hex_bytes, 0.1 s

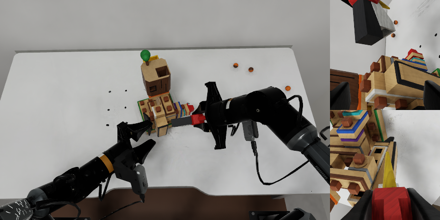R 82 611 271, -48 85 22, 12 31 -94, 26. L -52 632 236, 70 27 66, 7 90 -43, 64. Camera 850, -1 90 44, 100 1 0

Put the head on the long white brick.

7C17E27FB80884C712FFF77B7E07B67D97A27BE59C
